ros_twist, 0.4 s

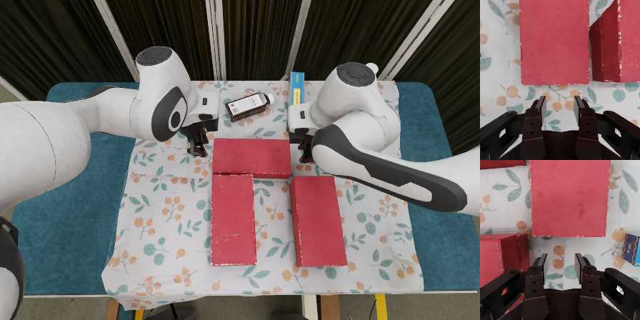R 563 -186 97, -5 8 -100, 100 3 -5, 34. L 566 102 105, -11 -19 -98, -99 -1 12, 36. Camera 222 -9 852, 38 0 -93, 4 -100 1

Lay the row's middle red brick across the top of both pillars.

right_twist: {linear: {x: 0.000, y: 0.000, z: 0.000}, angular: {x: -0.01, y: 0.00, z: -0.01}}
right_gripper: {position: 0.034}
left_twist: {linear: {x: 0.000, y: 0.001, z: 0.001}, angular: {x: 0.00, y: 0.00, z: -0.01}}
left_gripper: {position: 0.036}
